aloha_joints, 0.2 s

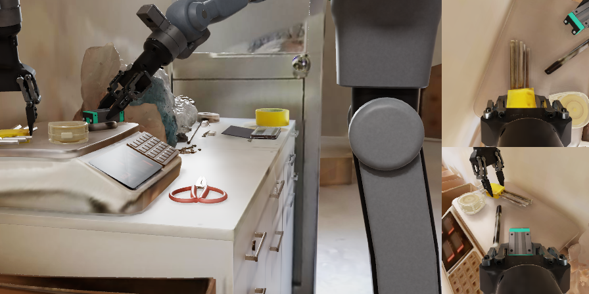R joints 24 71 -75 89 97 -22 20, 563 178 130, 44 60 -67, 80 -60 -1, 44. L joints 133 61 -45 -40 -82 0 67, 637 390 122, 7 -24 -97, -94 -34 1, 55. Camera 94 1233 276, 20 -96 -19, -98 -21 0
[2.329, 1.063, -0.787, -0.693, -1.423, -0.001, 1.163, 0.53, 0.425, 1.246, -1.312, 1.552, 1.688, -0.382, 0.344, 0.43]

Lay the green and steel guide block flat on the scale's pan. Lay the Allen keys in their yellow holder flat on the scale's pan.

[2.337, 1.067, -0.793, -0.683, -1.427, -0.002, 1.155, 0.18, 0.416, 1.251, -1.319, 1.540, 1.676, -0.372, 0.340, 0.02]
